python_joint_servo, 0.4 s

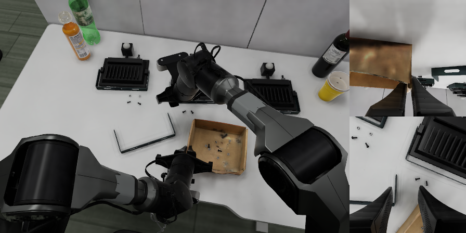R joints 44 125 -101 -1 56 10, 371 30 107, 21 20 -96, 53 -84 -6, 36. L joints -76 118 -57 78 48 38, 241 -20 50, 73 -4 -68, -2 100 -8, 6. Camera 13 -28 705, 45 9 -89, 19 -98 0
right.servo_j([0.769, 2.188, -1.762, -0.023, 0.970, 0.179])
right.gripper.move(0.036)
left.servo_j([-1.327, 2.063, -0.991, 1.357, 0.838, 0.664])
left.gripper.move(0.006)

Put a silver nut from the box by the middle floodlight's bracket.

right.servo_j([0.601, 1.936, -1.395, -0.025, 1.075, 0.166])
left.gripper.move(0.003)
